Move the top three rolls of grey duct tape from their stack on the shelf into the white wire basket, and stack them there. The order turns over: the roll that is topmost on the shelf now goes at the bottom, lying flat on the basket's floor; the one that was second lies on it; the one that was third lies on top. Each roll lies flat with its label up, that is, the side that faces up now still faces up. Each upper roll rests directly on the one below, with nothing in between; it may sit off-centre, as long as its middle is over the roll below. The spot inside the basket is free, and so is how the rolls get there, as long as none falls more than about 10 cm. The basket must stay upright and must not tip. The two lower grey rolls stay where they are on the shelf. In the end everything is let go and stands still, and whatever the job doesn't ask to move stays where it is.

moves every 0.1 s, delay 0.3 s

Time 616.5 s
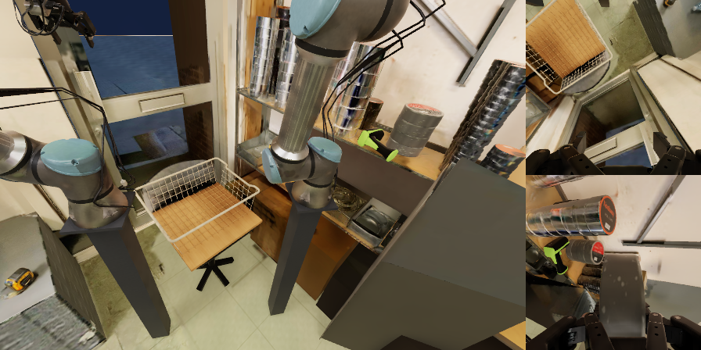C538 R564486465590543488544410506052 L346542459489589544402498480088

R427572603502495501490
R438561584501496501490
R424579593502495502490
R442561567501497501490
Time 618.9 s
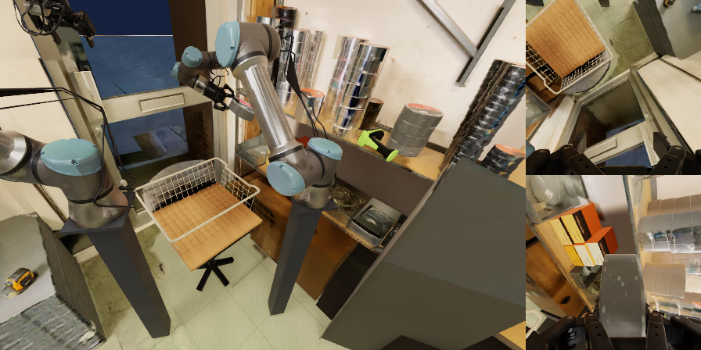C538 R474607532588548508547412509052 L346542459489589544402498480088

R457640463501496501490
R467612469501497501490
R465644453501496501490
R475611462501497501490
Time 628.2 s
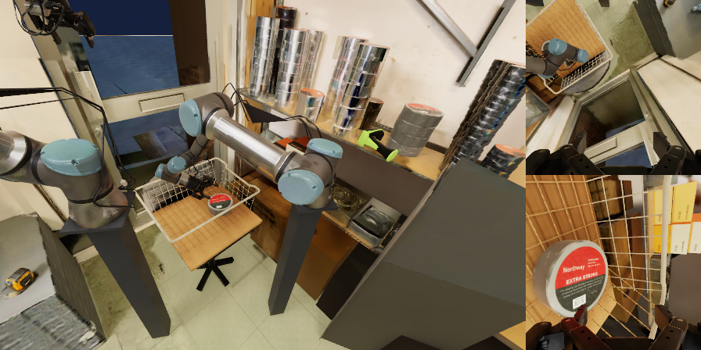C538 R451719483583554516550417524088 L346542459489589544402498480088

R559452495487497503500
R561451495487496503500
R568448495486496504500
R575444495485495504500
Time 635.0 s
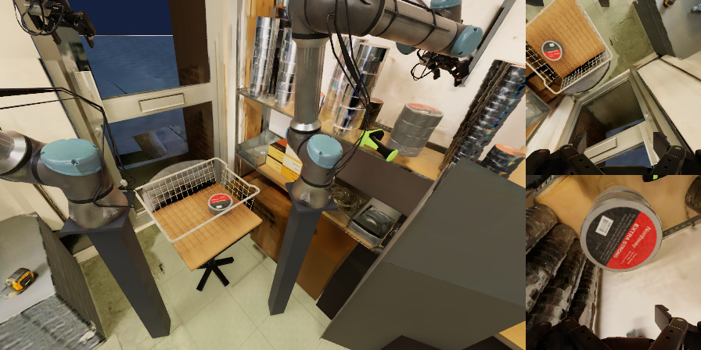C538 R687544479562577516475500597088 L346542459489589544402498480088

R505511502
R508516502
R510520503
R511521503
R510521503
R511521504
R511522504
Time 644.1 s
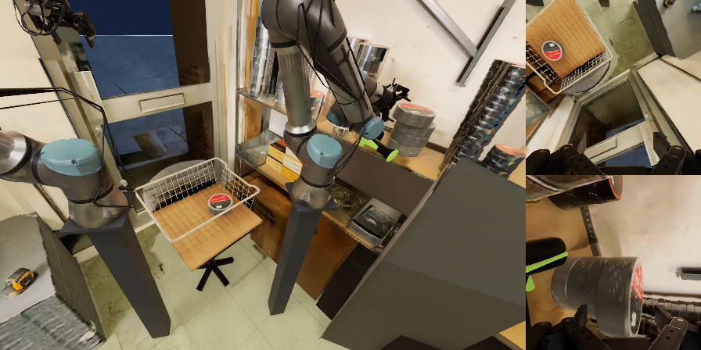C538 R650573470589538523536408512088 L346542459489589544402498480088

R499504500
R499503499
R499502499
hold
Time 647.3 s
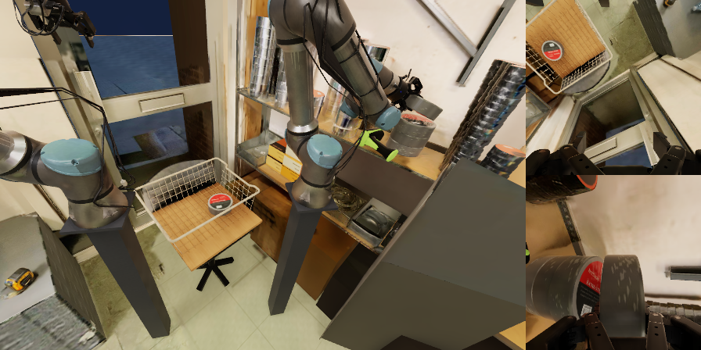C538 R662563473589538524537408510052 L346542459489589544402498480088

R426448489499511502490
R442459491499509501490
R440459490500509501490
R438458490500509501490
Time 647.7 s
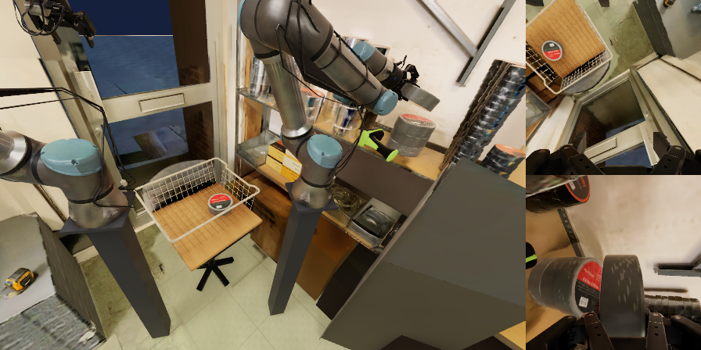C538 R650553472590540518539408508052 L346542459489589544402498480088

R432454489500510502490
R427450489500511502490
R443459490500508501490
R441458490500509501490
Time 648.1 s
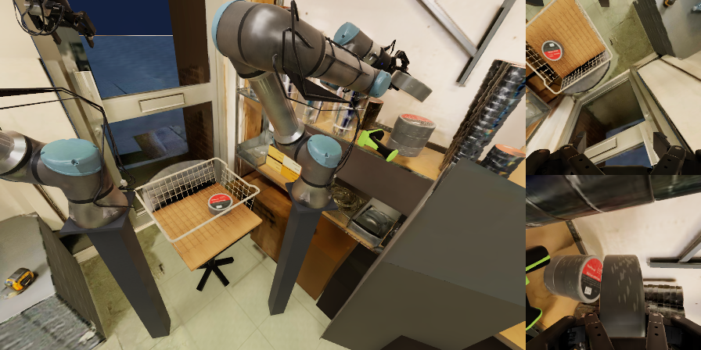C538 R635544469590542511541409506052 L346542459489589544402498480088

R439456489500509501490
R433453489500510501490
R427449488500510501490
R443458490500508500490
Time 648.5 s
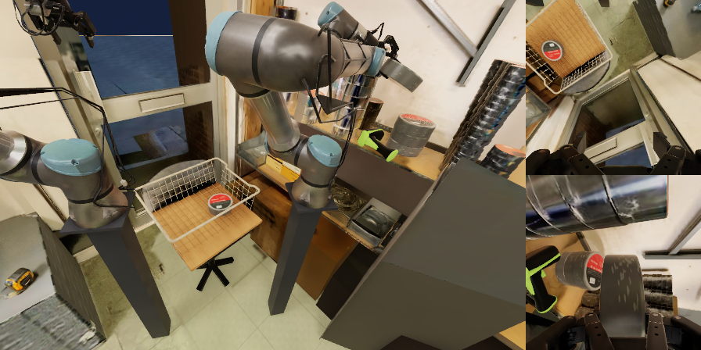C538 R621536467590544504544410503052 L346542459489589544402498480088

R443458490499508500490
R457467492500506500490
R451463491500507500490
R444460490500508501490
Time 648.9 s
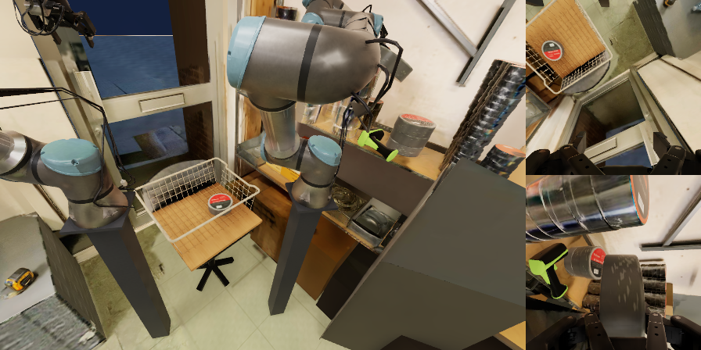C538 R604525465588546496546411499052 L346542459489589544402498480088

R435455489500509501490
R428450487500510502490
R442459488500508501490
R458469490500506500490
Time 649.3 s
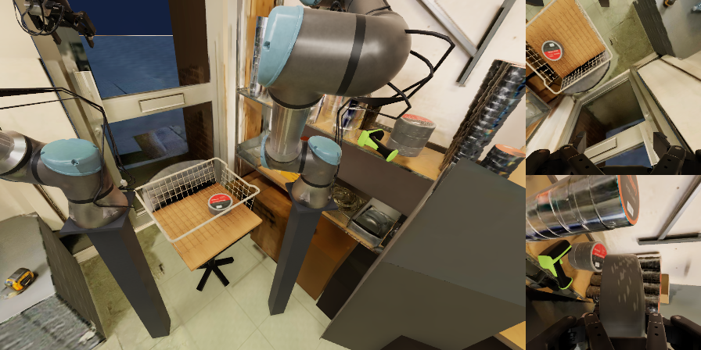C538 R592517464587548490547412496052 L346542459489589544402498480088

R475480492500504499490
R487489496
R494494498
R497496499
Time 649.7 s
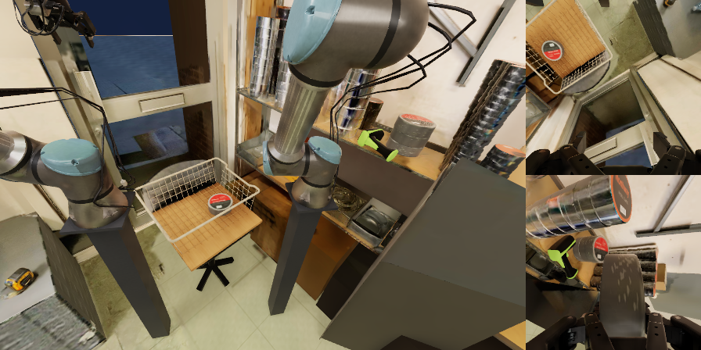C538 R579509462586549485549413493052 L346542459489589544402498480088

R499497500
R500498500
hold
hold
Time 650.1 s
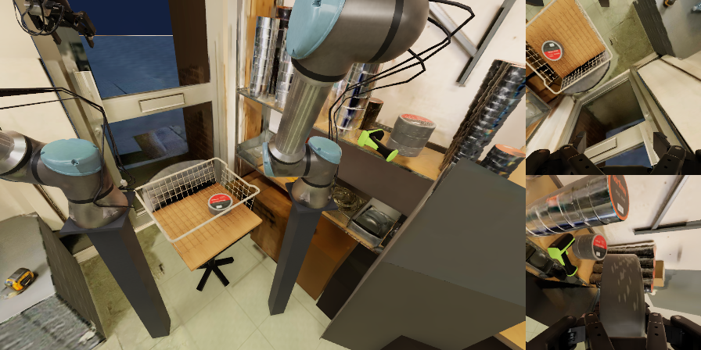C538 R576506460586548483548413492052 L346542459489589544402498480088

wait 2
R499501504
R495505514500499501490
R488511529
R478519549500497501490
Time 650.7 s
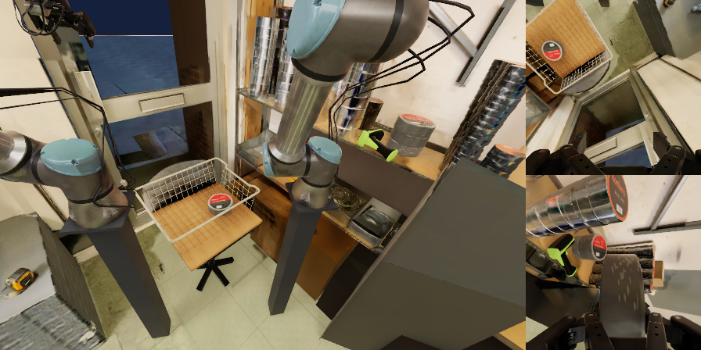C538 R576506461586548483548412492052 L346542459489589544402498480088

R466529570500496502490
R452541588501494502490
R437556603501493502490
R447548583501494501490
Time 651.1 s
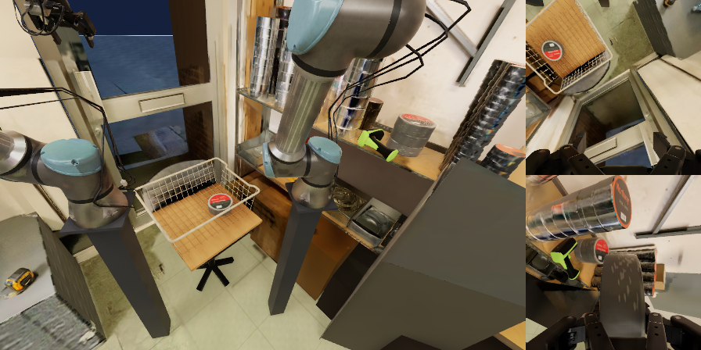C538 R574508467586549484548413493052 L346542459489589544402498480088

R434561589500494501490
R420577593500493502490
R433565574500495501490
R415584580500493502490
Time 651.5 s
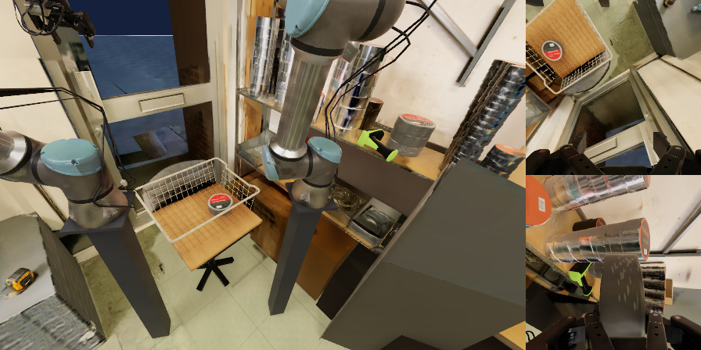C538 R562519488586550489550413495052 L346542459489589544402498480088

R435565557500495501490
R415589563500494501490
R434570545500495501490
R412598550500494501490
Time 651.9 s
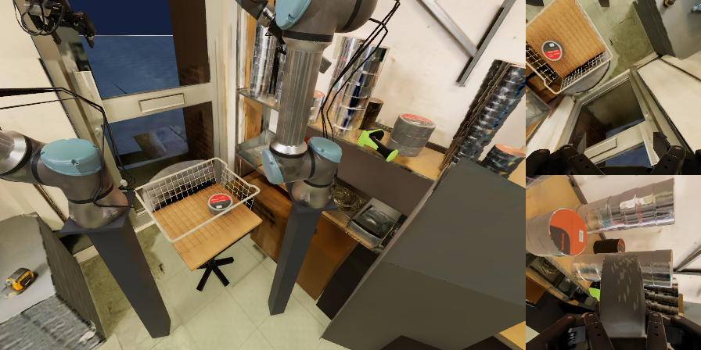C538 R547533506586551493551414497052 L346542459489589544402498480088

R431578536500495501490
R408608538500494501490
R429585527500496500490
R407616524500494500490
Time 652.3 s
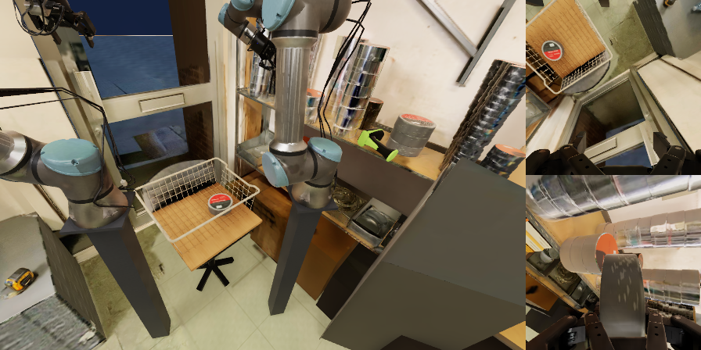C538 R529551520586552497552414500052 L346542459489589544402498480088

R429592515500496500490
R409624509500494500490
R431597504500495500490
R414628495500494500490
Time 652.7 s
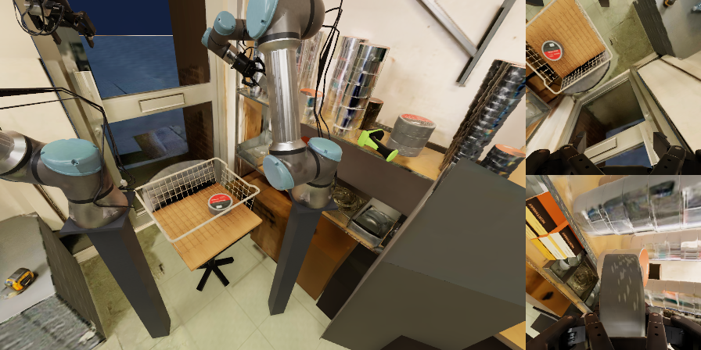C538 R510573528585552501552415502052 L346542459489589544402498480088

R435600493500496500490
R422630481500495500490
R442601482500496500490
R432630469500495500490
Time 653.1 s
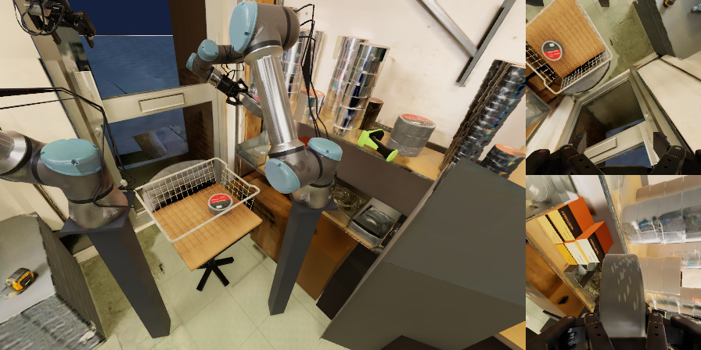C538 R488603531585552506552415505052 L346542459489589544402498480088

R450601473500496500490
R443627459500495499490
R458598466500496499490
R455622453500495499490
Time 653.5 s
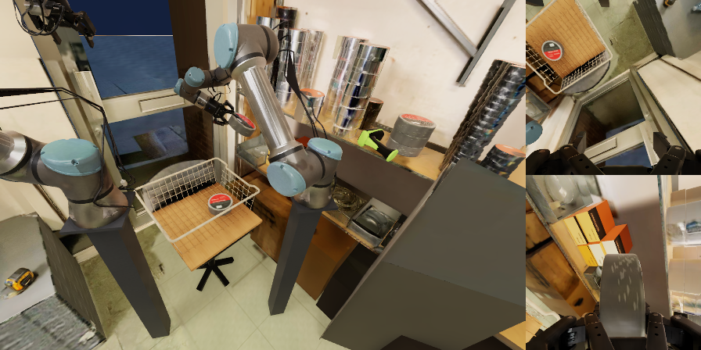C538 R472630527585552510552415507052 L346542459489589544402498480088

R468593462500496499490
R467613449500495499490
R470625439500495499490
R477603448500496499490
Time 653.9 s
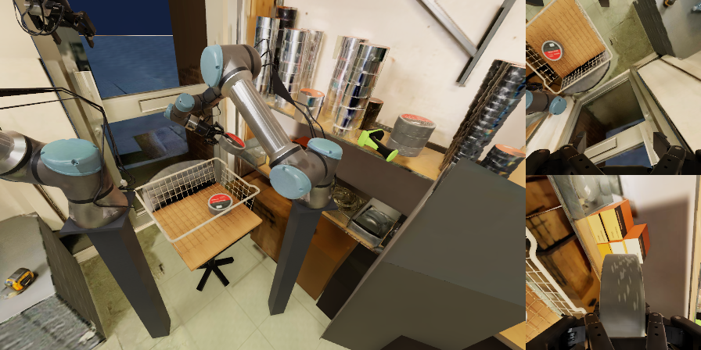C538 R460657518585551513551414509052 L346542459489589544402498480088

R481609442500496499490
R487605441501496499490
R492601441501496499490
R496590446501497499490
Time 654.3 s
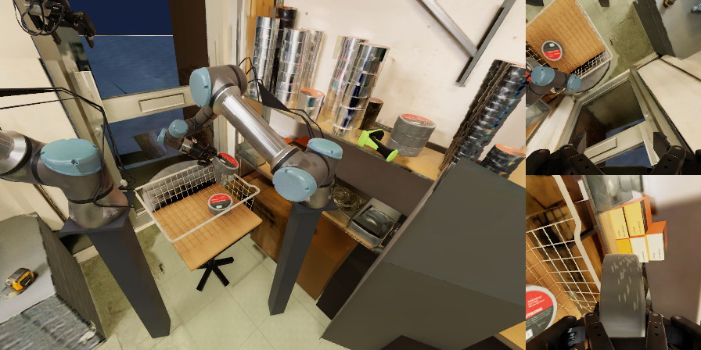C538 R453683506584551517550414511052 L346542459489589544402498480088

R499569457
R501545471
R501527482
R501514490
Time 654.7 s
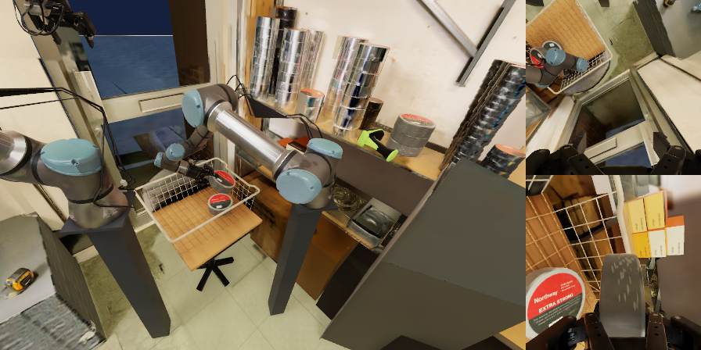C538 R450704494584550520549414511052 L346542459489589544402498480088

R501507494
R501504496
R501503497
R501502498
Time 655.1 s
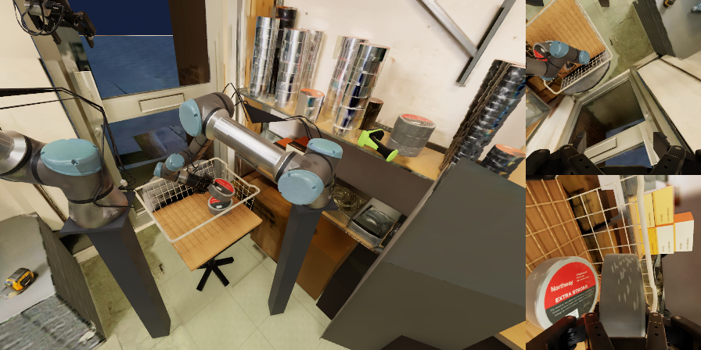C538 R450714488584550521549413512052 L346542459489589544402498480088

R501501499
hold
hold
hold
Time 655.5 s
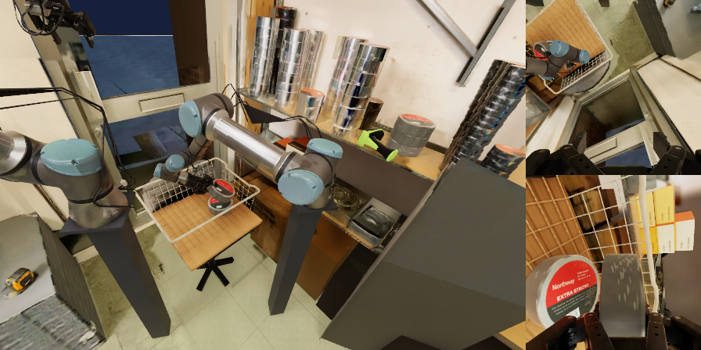C538 R450715487584550521549413512052 L346542459489589544402498480088

R499505501
R498511502
R496517502
R496521503
R495521503500499500490
R496519502
R497515502
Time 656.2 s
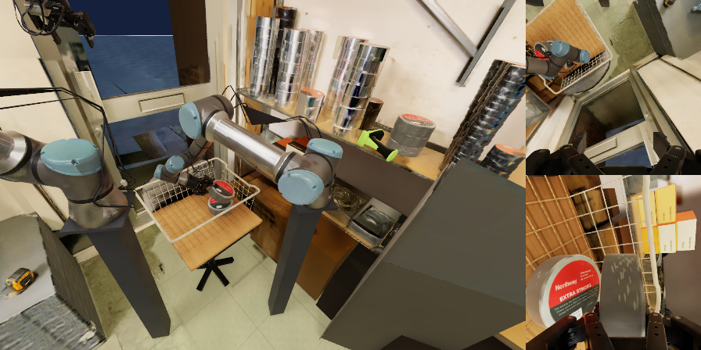C538 R450718487584550520548413512052 L346542459489589544402498480088

R498511501499499500537
R498508501500500500537
R497507500500500501537
R497506500500500501537
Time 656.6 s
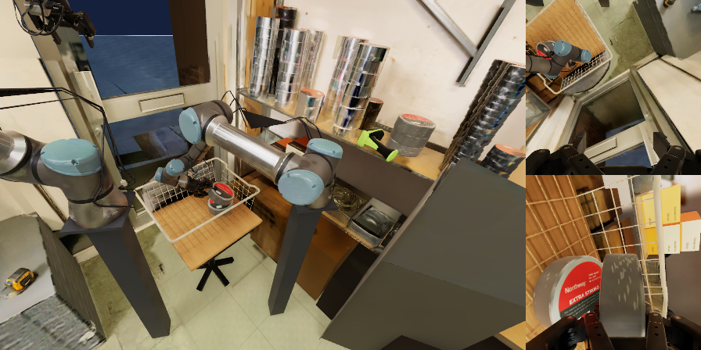C538 R449722488584550521548413512052 L346542459489589544402498480088

R494509499500500500534
R490513498500500500517
R488516497
R486518496
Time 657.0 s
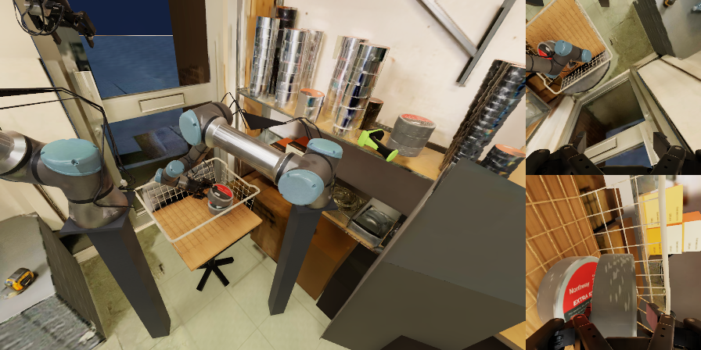C538 R449724488584550521548413512071 L346542459489589544402498480088

R485519496
R485519496
R486518497
R484512496
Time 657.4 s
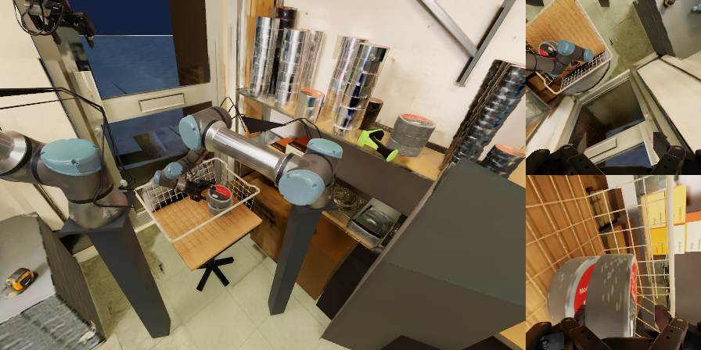C538 R446727487584550521548413512088 L346542459489589544402498480088

R481506496
R479501495
R483499496
R482480495
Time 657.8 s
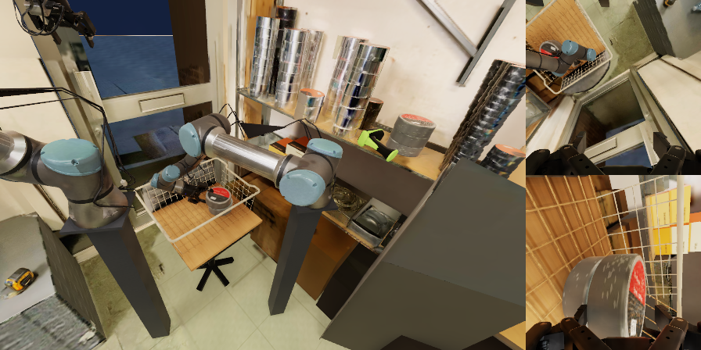C538 R442731486584550521548413512088 L346542459489589544402498480088

R481462495
R500448493495499502500
R517438492491498504500
R540434490486497504500
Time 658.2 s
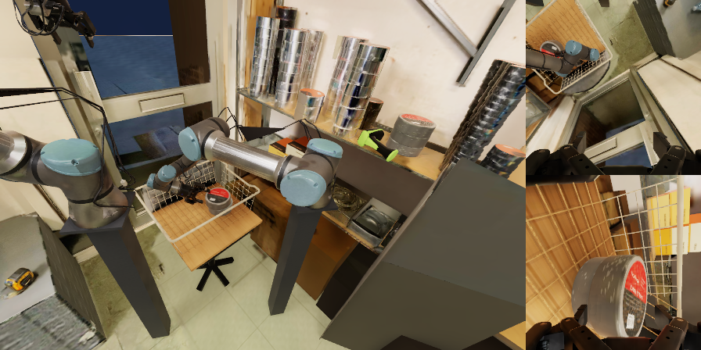C538 R438731485584550521548413512088 L346542459489589544402498480088

R557433489483496505500
R549448492486497504500
R555449492485497504500
R560450493485496504500
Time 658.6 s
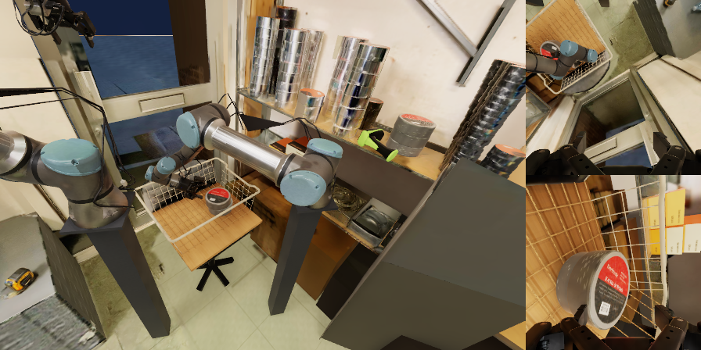C538 R441718483583552518549415518088 L346542459489589544402498480088

R569447493484496505500
R556457495487496504500
R560456495487496504500
R564455495487495504500
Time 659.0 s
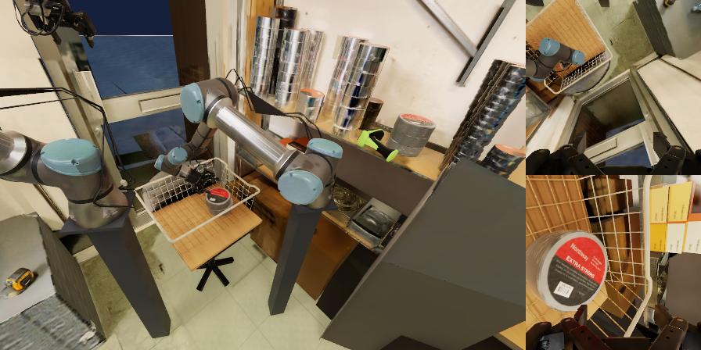C538 R454705481581557514551420531088 L346542459489589544402498480088

R572451496486495505500
R558461497489496504500
R562459497488495504500
R566458497488495504500
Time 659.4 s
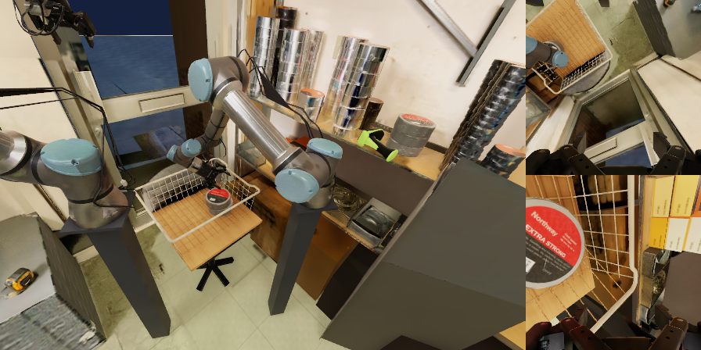C538 R469694480579561510552426541088 L346542459489589544402498480088

R573454497487494505500
R559463498490495504500
R563460497489495504500
R566458497489495505500
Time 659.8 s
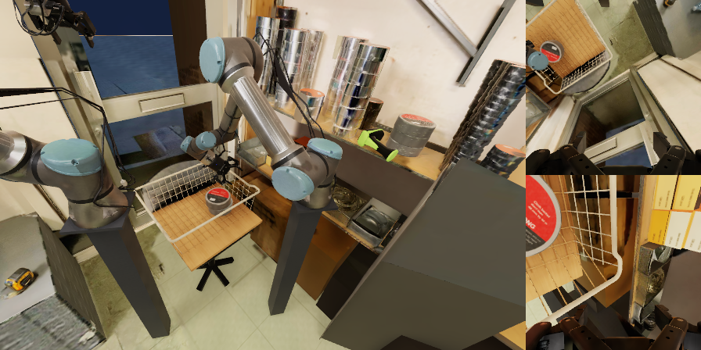C538 R485684479576564506553432551088 L346542459489589544402498480088

R574454496488494505500
R559463497491495504500
R563461496490494505500
R566459496490494505500
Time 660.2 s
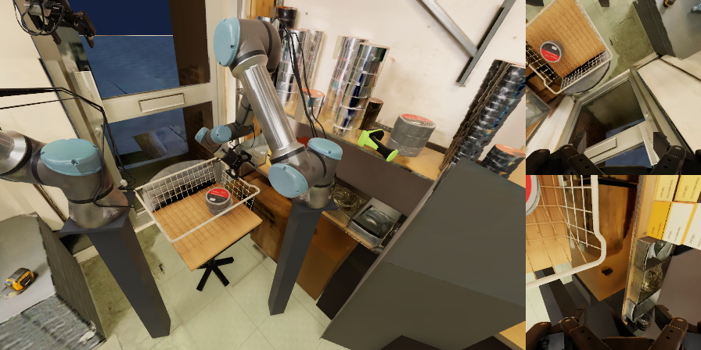C538 R498676479574567503553438559088 L346542459489589544402498480088

R573454495490493506500
R559463496492495505500
R562460495492494505500
R566458494492494505500
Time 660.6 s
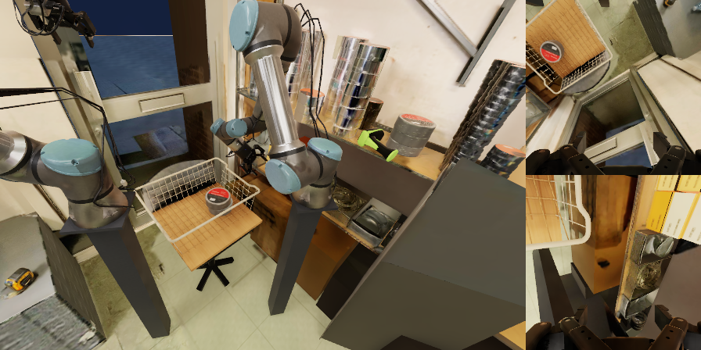C538 R514666478572570501552446566088 L346542459489589544402498480088

R573454494491493505500
R559463495493495504500
R562461494493495504500
R566459492493494504500
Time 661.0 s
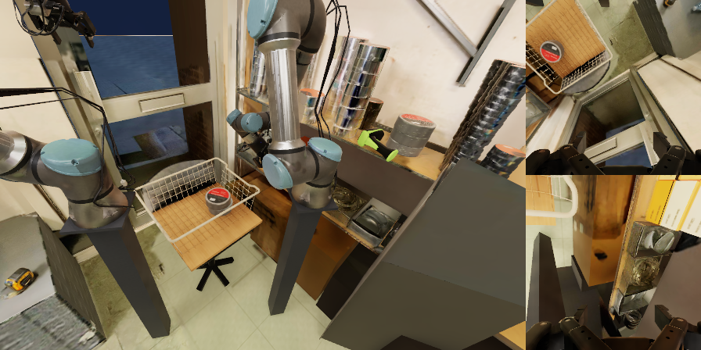C538 R530656477569573498551454573088 L346542459489589544402498480088

R573454491492493504500
R559463492494495503500
R562461491494494503500
R565459490494494502500
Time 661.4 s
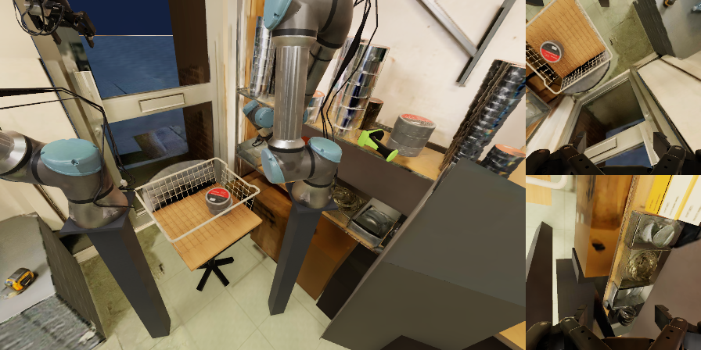C538 R545646476566575497549461578088 L346542459489589544402498480088

R572455489494494502500
R578451488494493502500
R561462490495495501500
R562461490495494501500
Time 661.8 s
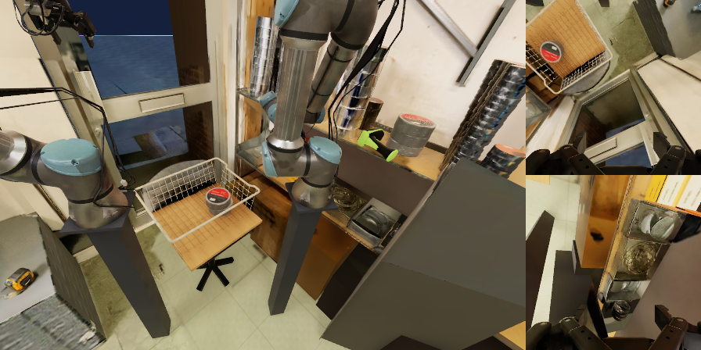C538 R563635474564577495545467583088 L346542459489589544402498480088

R562461490495494501500
R568457490495493501500
R575453490495492501500
R579451490495491500500
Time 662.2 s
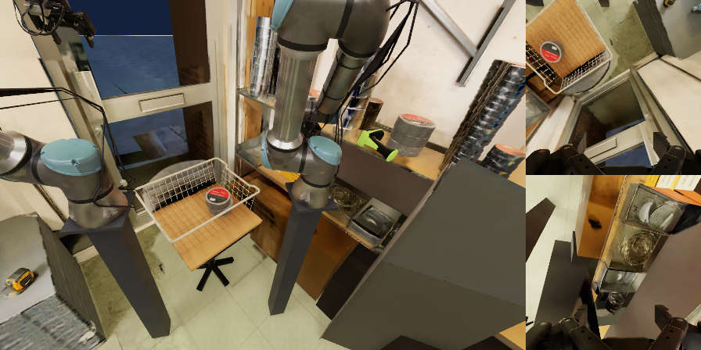C538 R579625472563578495542472587088 L346542459489589544402498480088

R561461491496493500500
R564459493496492499500
R567457494496492499500
R574452497495490499500
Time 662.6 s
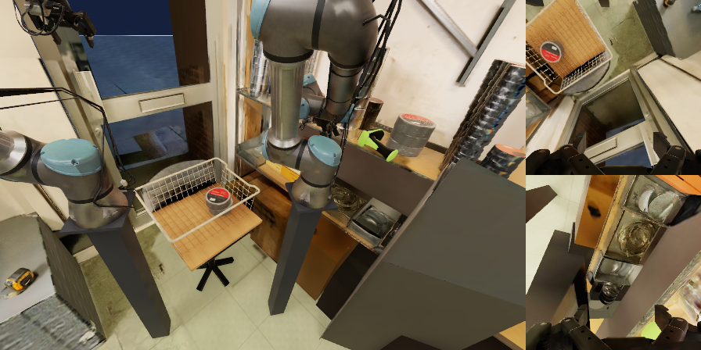C538 R594616470562578495537476590088 L346542459489589544402498480088

R560461498496492499500
R564459499496490499500
R567456501495489499500
R575452503495487499500
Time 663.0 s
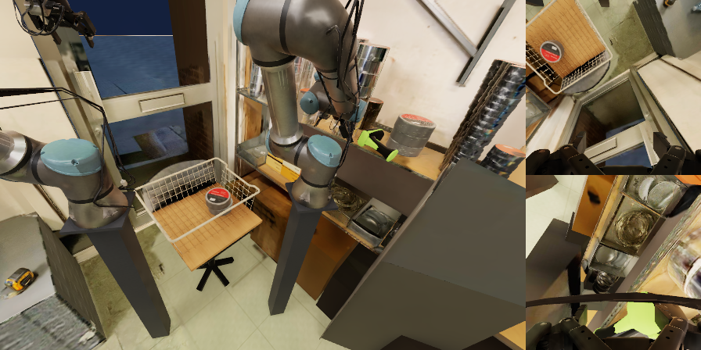C538 R612605469562578497530480593088 L346542459489589544402498480088

R560461503496489499500
R564459504495488500500
R567457506495487499500
R574453509494485499500
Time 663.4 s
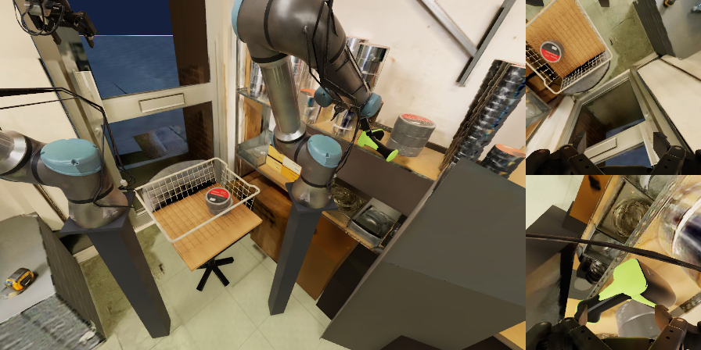C538 R627595469563578499522484596088 L346542459489589544402498480088

R560462508495488499500
R563460509495486499500
R566458511495485499500
R573453514494483499500
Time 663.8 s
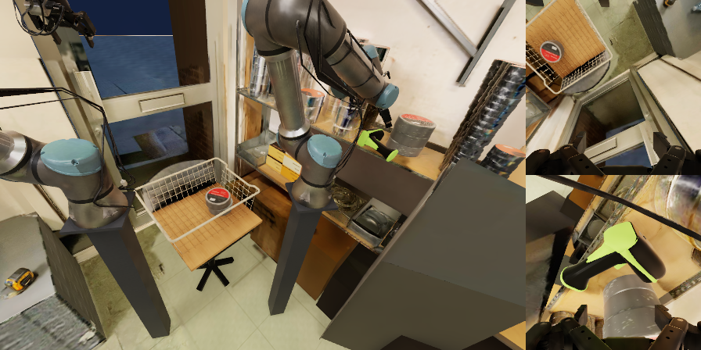C538 R643585471563578502511488599088 L346542459489589544402498480088

R559462511495486499500
R563460512495485499500
R566458513495484498500
R573453515494482498500
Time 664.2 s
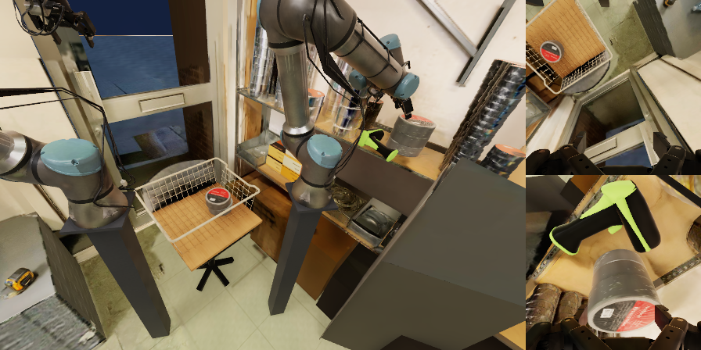C538 R658576474563578507499492600088 L346542459489589544402498480088

R558462512495485498500
R562460513495484498500
R545471509496489498500
R532479506498492499500
